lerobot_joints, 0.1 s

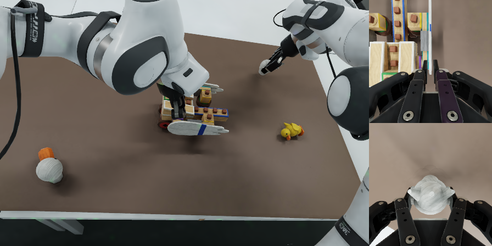R joints 8 32 -19 -92 33 125 95, 714 -448 64, 14 25 -96, -85 52 1, 57. L joints -25 3 -29 -119 -13 134 48, 378 -77 174, 1 -30 -96, -100 0 -1, 12. Camera 8 11 714, 52 -15 -84, -2 -99 16
{"right_j1.pos": 7.5, "right_j2.pos": 32.2, "right_j3.pos": -19.5, "right_j4.pos": -91.7, "right_j5.pos": 32.8, "right_j6.pos": 124.8, "right_j7.pos": 95.0, "right_grip.pos": 65, "left_j1.pos": -24.9, "left_j2.pos": 2.5, "left_j3.pos": -28.9, "left_j4.pos": -119.0, "left_j5.pos": -12.8, "left_j6.pos": 134.4, "left_j7.pos": 48.1, "left_grip.pos": 14}

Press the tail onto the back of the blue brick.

{"right_j1.pos": 11.8, "right_j2.pos": 21.6, "right_j3.pos": -20.5, "right_j4.pos": -104.2, "right_j5.pos": 28.8, "right_j6.pos": 126.7, "right_j7.pos": 92.9, "right_grip.pos": 20, "left_j1.pos": -24.9, "left_j2.pos": 2.5, "left_j3.pos": -28.9, "left_j4.pos": -119.0, "left_j5.pos": -12.8, "left_j6.pos": 134.4, "left_j7.pos": 48.1, "left_grip.pos": 14}
